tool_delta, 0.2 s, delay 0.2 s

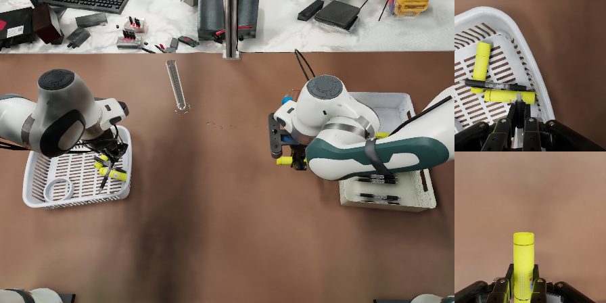R 190 828 419, 1 100 3, 1 -3 100, 23. L -359 814 428, -1 100 0, 98 1 -19, 13. Camera 937, -2 88 48, 100 2 0

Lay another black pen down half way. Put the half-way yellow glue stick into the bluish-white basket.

R394544496497500500477 L511609502500500545487
